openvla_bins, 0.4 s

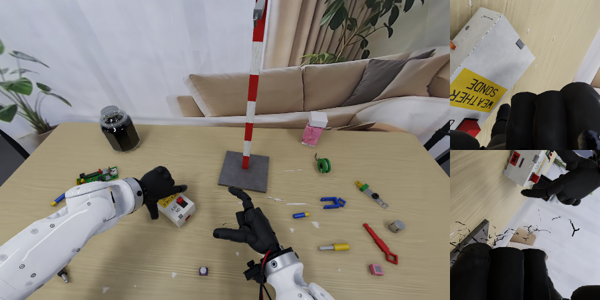R 0 177 523, -96 -24 14, -26 56 -79, 97, tips -39 -76 210, -22 -215 207, -4 -128 129, 4 -129 100, 23 -132 101. L -201 134 645, -19 55 81, 61 -58 54, 94, tips -65 94 194, -48 224 194, -21 139 96, -6 135 87, 10 128 81. Camera 621, -1 -68 -74

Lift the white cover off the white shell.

128 128 128 128 128 128 255 128 128 128 128 128 128 128 128 128 128 128 128 128 128 128 131 133 130 128 129 130 202 142 141 133 144 114 131 128 128 128 128 128 128 128 128 128
